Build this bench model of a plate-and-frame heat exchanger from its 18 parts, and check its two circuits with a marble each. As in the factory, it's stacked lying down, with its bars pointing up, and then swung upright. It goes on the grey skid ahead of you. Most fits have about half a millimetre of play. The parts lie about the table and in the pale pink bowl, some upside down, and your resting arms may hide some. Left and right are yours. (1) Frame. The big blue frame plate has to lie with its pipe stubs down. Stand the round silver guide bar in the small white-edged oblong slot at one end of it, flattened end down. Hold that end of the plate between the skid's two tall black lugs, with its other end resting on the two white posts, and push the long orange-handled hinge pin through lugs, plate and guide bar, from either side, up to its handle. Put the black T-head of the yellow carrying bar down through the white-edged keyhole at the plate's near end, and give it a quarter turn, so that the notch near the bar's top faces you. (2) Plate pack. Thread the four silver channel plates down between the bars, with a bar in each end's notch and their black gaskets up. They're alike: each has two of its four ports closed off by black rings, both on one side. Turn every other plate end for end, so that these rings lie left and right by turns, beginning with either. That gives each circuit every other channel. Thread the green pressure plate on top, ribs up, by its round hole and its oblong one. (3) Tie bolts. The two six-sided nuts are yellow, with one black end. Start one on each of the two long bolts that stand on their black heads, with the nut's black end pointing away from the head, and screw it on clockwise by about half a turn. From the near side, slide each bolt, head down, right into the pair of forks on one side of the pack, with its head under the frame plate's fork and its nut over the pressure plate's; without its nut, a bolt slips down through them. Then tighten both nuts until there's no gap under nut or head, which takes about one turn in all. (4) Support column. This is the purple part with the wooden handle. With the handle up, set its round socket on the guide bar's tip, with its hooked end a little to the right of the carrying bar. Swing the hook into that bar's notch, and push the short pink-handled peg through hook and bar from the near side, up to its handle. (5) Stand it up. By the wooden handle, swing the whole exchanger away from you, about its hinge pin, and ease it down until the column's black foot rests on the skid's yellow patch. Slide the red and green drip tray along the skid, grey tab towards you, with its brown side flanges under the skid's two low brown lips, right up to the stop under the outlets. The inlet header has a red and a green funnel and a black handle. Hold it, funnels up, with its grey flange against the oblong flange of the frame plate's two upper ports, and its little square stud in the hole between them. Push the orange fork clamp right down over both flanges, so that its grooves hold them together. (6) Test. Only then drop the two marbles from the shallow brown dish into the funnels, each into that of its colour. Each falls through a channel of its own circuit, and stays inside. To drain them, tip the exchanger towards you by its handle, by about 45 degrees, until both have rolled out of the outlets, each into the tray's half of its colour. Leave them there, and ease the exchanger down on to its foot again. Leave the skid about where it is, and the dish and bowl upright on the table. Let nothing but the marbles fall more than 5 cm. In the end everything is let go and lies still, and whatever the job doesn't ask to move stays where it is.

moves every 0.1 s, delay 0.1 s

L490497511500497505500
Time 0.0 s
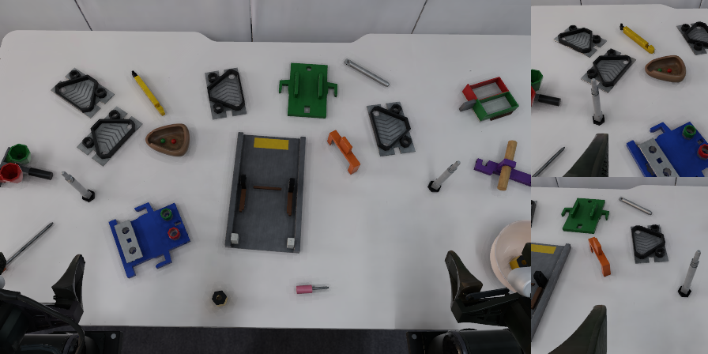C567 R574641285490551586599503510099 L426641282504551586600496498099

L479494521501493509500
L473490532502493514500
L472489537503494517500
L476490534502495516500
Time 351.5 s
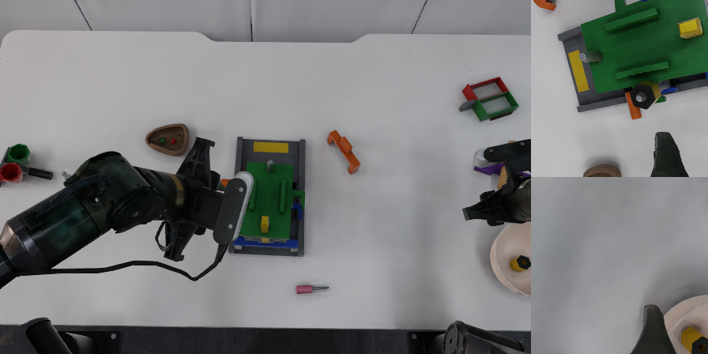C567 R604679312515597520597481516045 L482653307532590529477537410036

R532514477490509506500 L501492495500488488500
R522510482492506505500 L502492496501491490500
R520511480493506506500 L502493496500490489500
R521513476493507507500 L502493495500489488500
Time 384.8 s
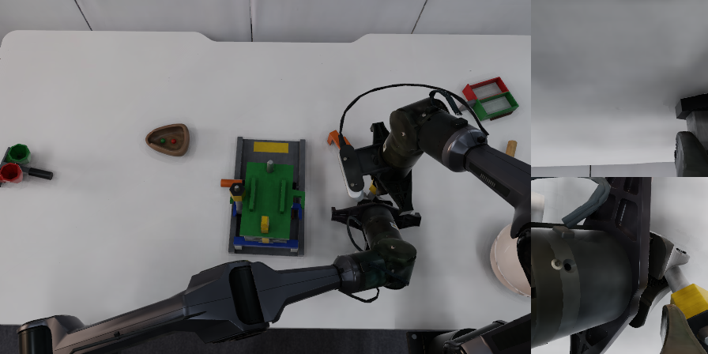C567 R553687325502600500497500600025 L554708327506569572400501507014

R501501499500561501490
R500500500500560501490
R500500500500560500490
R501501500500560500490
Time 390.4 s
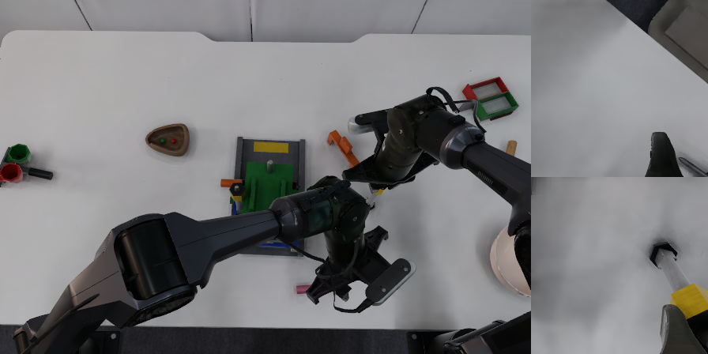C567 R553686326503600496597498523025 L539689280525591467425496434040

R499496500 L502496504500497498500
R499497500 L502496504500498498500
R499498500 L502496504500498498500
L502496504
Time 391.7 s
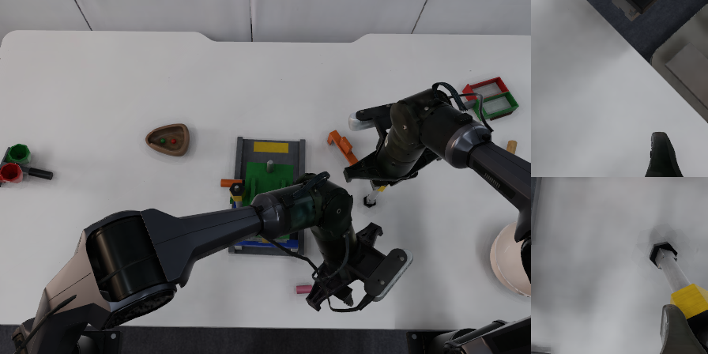C567 R552681326502600498596498529025 L539681277538583460437493423040

R483493495500479500490 L494472488485481494500
R483497495499477500490 L489475489486480495500
R483499495500477500490 L485478490487479496500
R482501495500477500490 L477483492490477499500
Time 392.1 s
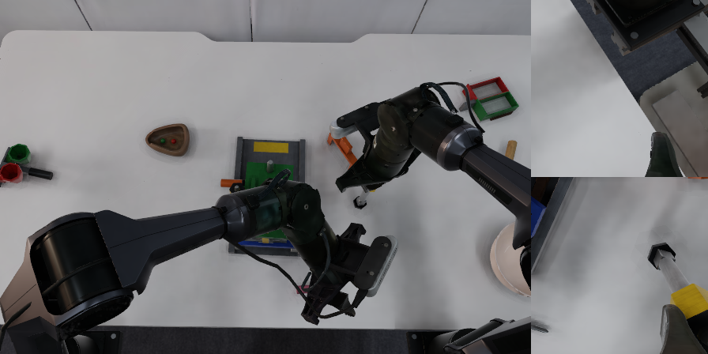C567 R546679324502600498586499552025 L535673273553574459454484413040

R481502495500477500490 L471487493491476501500
R483502496500478500490 L465494495494478503500
R485503496500480500490 L461500495497480504500
R488504497500484500490 L465503497499484504500
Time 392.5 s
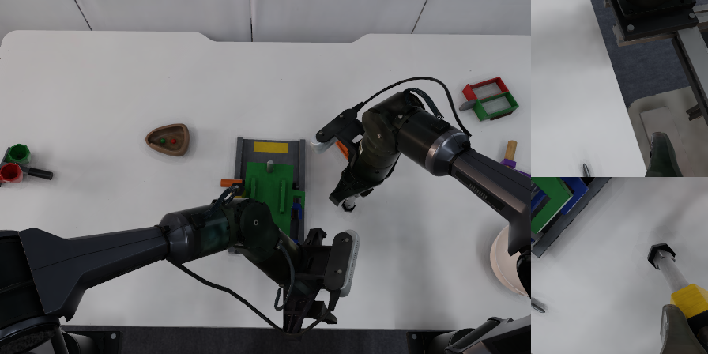C567 R541678322502600499570499571025 L523669270561573469477478405040

R489505497499485500490 L464505499501485505500
R489506497499486500490 L462506501503486505500
R488506497499485500490 L458508502504486506500
R491505498500489500490 L470507502504491505500
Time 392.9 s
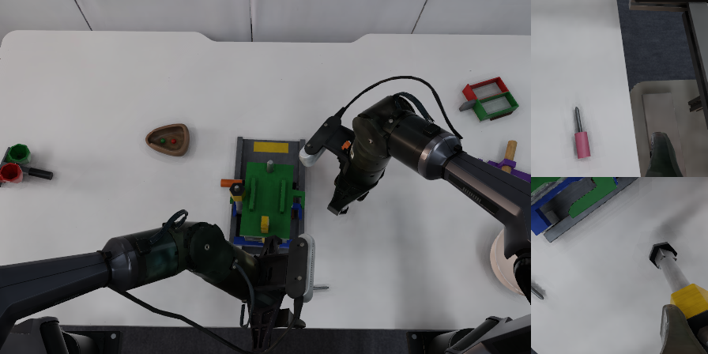C567 R538679320502600499557500582025 L510670269561577480495479402040

R490505498500489500490 L470506506505491504500
R489505497500488500490 L466505509507489503500
R488506496500486500490 L460505511508487503500
R487506496500483500490 L459502516509485502500
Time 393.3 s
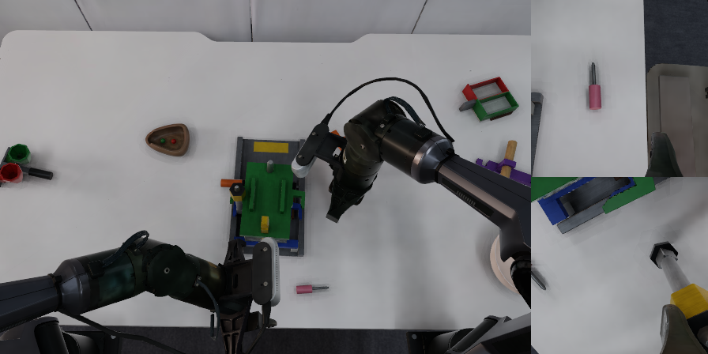C567 R535679318502600499546500589025 L499671270560579492507485401040

R485506495500481500490 L460498520510484500500
R487506497500485500490 L470497518509487500500
R486506496500483500490 L474492521509485498500
R484506495500481501490 L474486524509483495500
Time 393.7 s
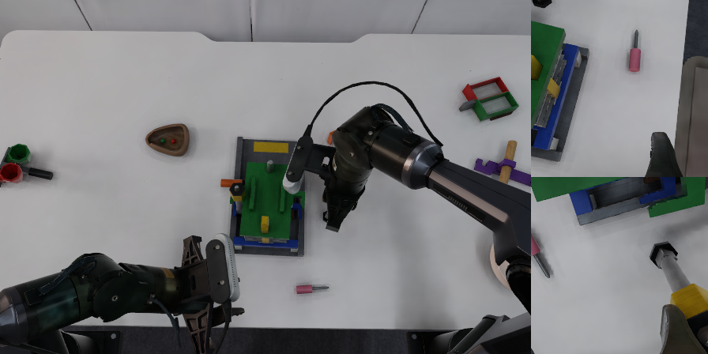C567 R531679315502600499528501596025 L488670275561579509523494403040

R482506493500478501490 L474480528509480492500
R481506493501477501490 L476476529508480491500
R482505493501478501490 L480475527507481491500
R484505494501481501490 L483477524506483492500
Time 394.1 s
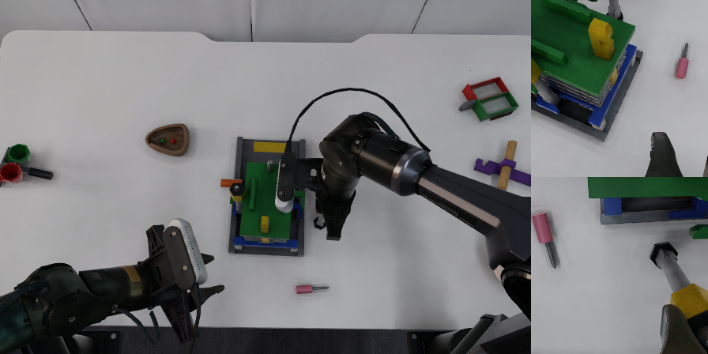C567 R526680312502600499503501600025 L479663284564571530543499410040

R486505496500484500490 L486480519504486493500
R490505499500491500490 L492488513503491496500
R492505499500492500490 L494489510502493496500
R494505498500493500490 L494489509502493496500
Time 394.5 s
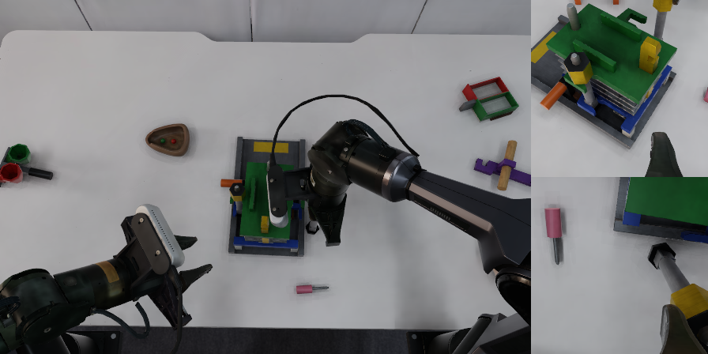C567 R523680311502600499489501599025 L476658288563566540555499416040

R494505498500493500490 L494489510503494496500
R494505498500494500490 L495490509502494497500
R494505499500495500490 L495491508502495498500
R495505499500495500490 L496491507502496497500
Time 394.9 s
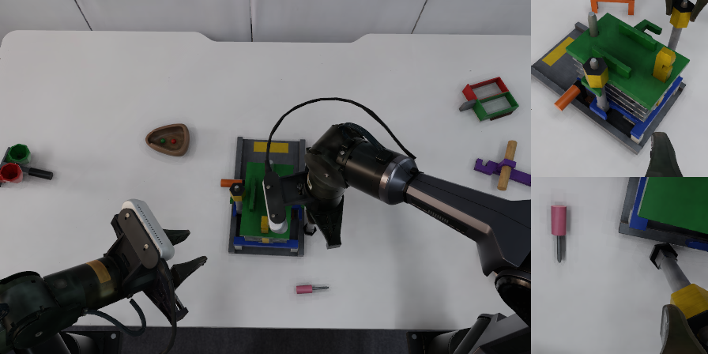C567 R522680309502600500482501598025 L474655290563563545560497420040

R495505499500495500490 L496491507502496498500
R494505499500495500490 L496491507502496498500
R495505500500497500490 L498493505502497498500
R496505501 L499494505
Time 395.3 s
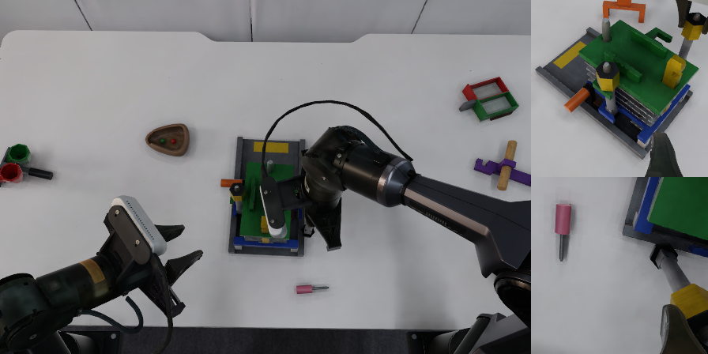C567 R521680308502600500477501597025 L472653291563561549563496423040

R498505502 L500496503
R498505502 L501497503
R498505502 L501497503
R498504502 L501497503
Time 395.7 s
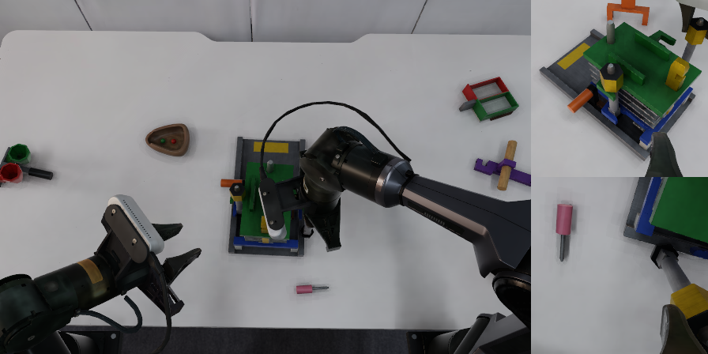C567 R521680308502600499476501597025 L472653292563560549564496423040

R498502502 L501496502
L501497502
L501497501
L501497501
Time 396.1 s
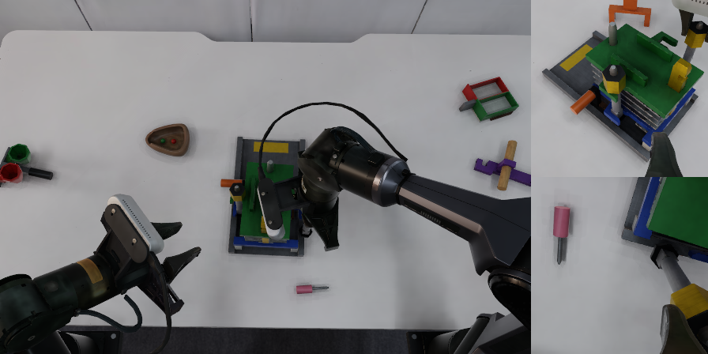C567 R521681309502600499476501597025 L472653292562560550564497423040

L501498500
hold
hold
hold
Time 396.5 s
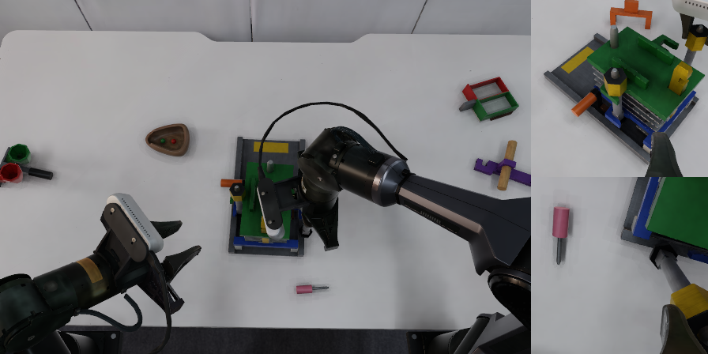C567 R521681309502600500476501597025 L472652292562559551564497424040

R493500501500501501490
R485500503500503501490
R483500506
R484499507
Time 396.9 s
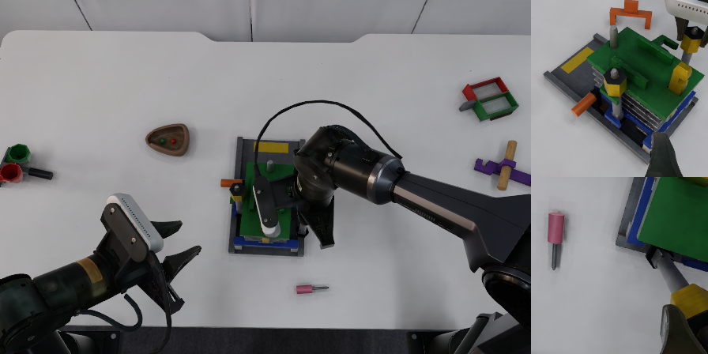C567 R517681311501600500477500597025 L472652292563559550564497423040

R492499507
R497499507
R502500506
R502499507
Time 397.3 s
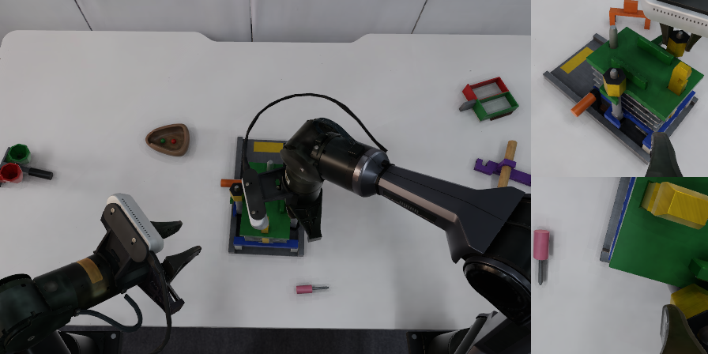C567 R514681313500600500478500597025 L472652292563559550564497423040

R502499508500501500490
R501499508501500500490
R501499508502500500490
R501498509504500500490
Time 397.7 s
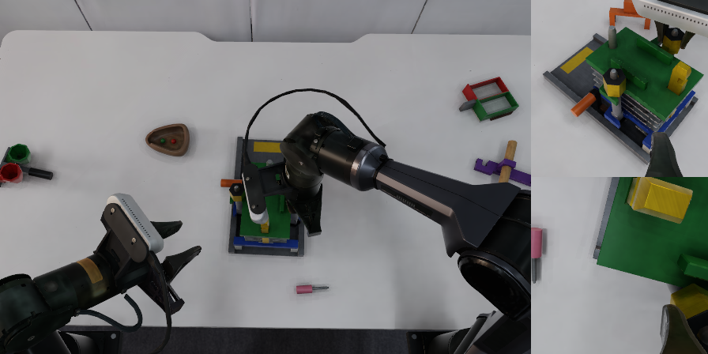C567 R515681315501600500478500598025 L472652292563559550564497423040

R501498511506500500490
R500498510505501500490
R500498509504501500490
R500498509504501501490
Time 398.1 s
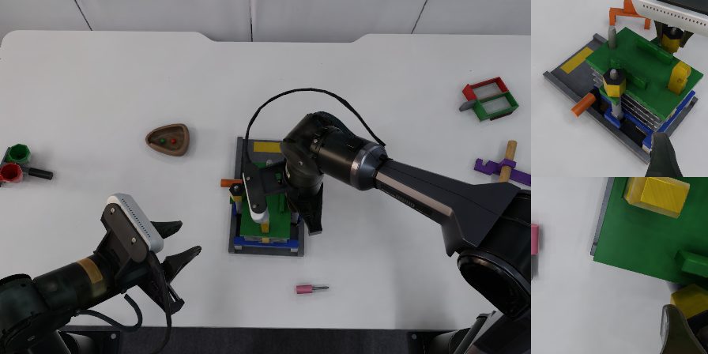C567 R515681315502600501478499597025 L472652292563559550564497423040

R500498509504501501490
R500498509504501501490
R499498509504500501490
R499498508504500501490
R499498507504500501490
R499499507503500501490
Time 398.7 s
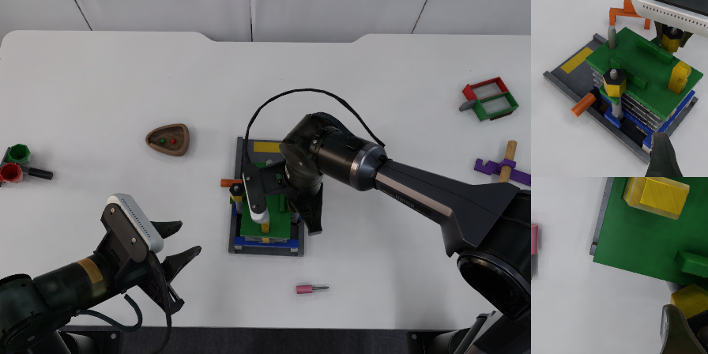C567 R515681315502600502478499597025 L472652292563559550564497423040

R499499506503500501490
R499499506
R499499506
R499499506
R499499506
R499499505
R499499505
R499499505
R499499506
R499499500501500501490
R499500496499500501490
R499500493
R498500491497500501490
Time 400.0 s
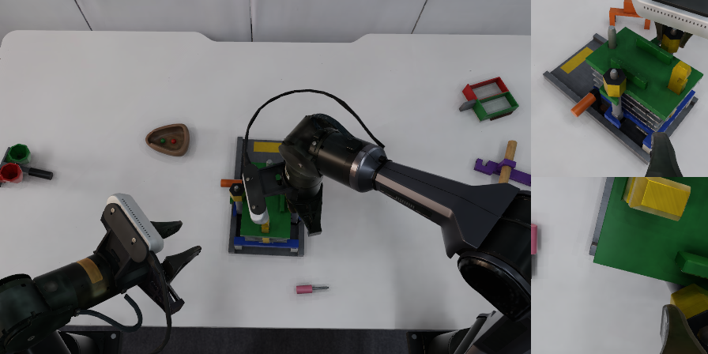C567 R515681315502600502478498597025 L472652292563559550564497423040

R498501488496500500490
R498500486496500500490
R498499484495500501490
R499499483495501501490
R499499483495500501490
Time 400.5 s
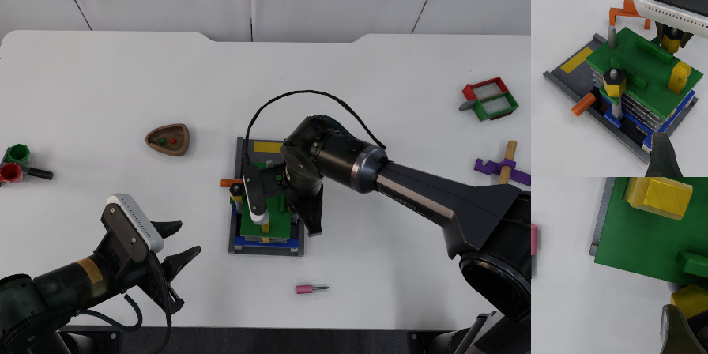C567 R515681315501600503478498597025 L472652292563559550564497423040

R499500484495500500490
R499499484495500500490
R499499484495501500490
R499499484495501500490
R499499484495501500490
